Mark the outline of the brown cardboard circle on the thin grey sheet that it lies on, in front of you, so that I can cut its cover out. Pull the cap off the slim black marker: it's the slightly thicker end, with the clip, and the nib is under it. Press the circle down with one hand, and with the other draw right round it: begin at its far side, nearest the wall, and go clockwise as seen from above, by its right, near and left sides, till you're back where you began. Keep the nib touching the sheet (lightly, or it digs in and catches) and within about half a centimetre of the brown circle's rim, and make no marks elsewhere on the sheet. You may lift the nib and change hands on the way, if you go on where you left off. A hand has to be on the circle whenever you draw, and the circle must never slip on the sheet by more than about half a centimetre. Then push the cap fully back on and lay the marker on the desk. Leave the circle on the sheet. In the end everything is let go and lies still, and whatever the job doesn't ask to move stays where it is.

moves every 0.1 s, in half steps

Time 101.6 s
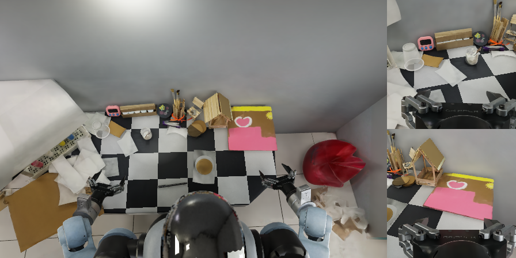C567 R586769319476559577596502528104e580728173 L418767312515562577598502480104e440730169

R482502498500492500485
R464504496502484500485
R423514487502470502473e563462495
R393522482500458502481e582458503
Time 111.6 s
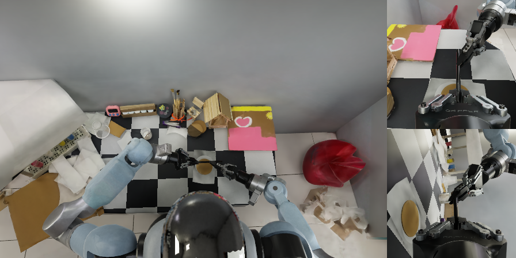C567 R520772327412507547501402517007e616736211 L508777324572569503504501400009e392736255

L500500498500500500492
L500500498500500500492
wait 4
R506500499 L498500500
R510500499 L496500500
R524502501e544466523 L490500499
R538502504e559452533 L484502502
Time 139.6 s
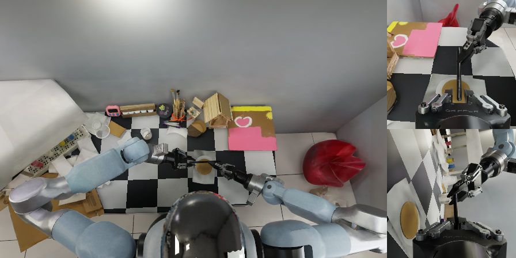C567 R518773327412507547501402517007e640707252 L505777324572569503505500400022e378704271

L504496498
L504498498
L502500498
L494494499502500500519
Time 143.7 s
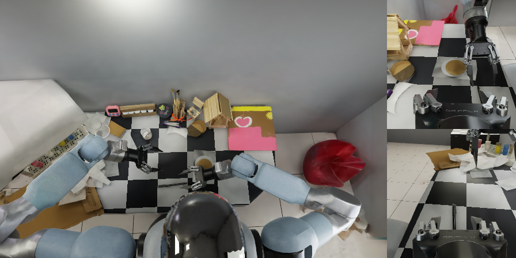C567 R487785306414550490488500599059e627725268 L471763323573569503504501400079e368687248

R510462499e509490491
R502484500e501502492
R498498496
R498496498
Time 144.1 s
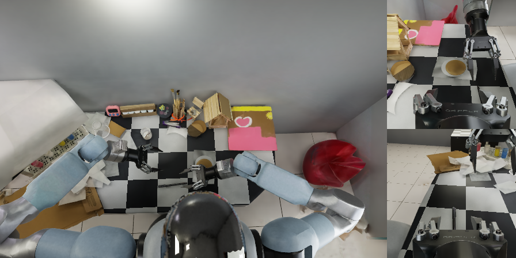C567 R488781307414550490488499599059e628724267 L471763323573569503504501400079e368687248

hold
hold
hold
hold
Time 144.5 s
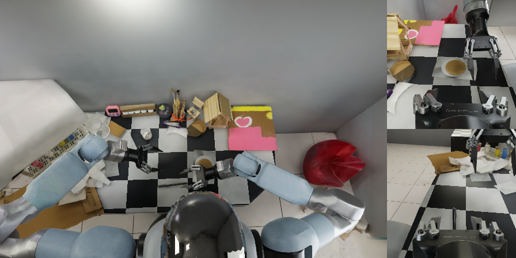C567 R487781306414550490488499599059e628724267 L471763323573569503504501400079e368687248

hold
hold
hold
hold
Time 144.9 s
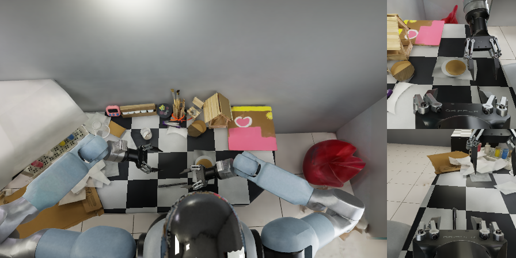C567 R487781306414550490488499599059e628724267 L471763323573569503504501400079e368687248

hold
hold
hold
hold
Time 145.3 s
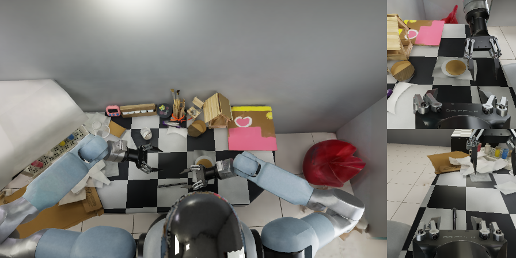C567 R487781306414550490488499599059e628724267 L471763323573569503504501400079e368687248

done
